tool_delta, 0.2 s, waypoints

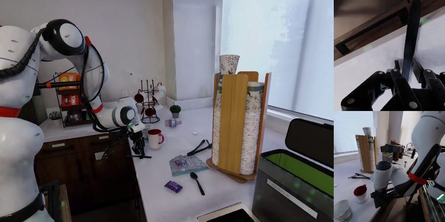R -165 498 847, 17 98 -2, 18 -1 98, 30. Camera 512, -1 27 96, 100 4 0

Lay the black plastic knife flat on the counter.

R500502502501500500470
